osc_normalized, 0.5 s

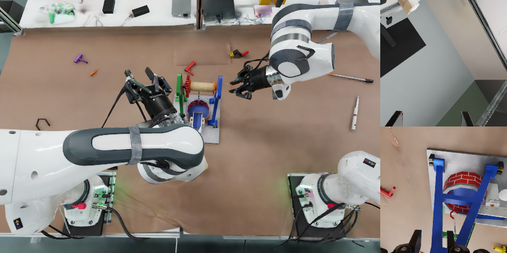R 398 -132 242, 21 60 -77, -98 9 -20, 30. L 335 197 454, 85 51 14, -49 68 54, 64. Camera -10 28 930, 33 2 -94, 0 -100 -3

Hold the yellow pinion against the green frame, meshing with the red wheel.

[0.007, -0.002, -0.006, -0.004, -0.006, -0.004, 0.29, 0.001, 0.363, 0.002, -0.287, -0.050, 0.230, -0.49]
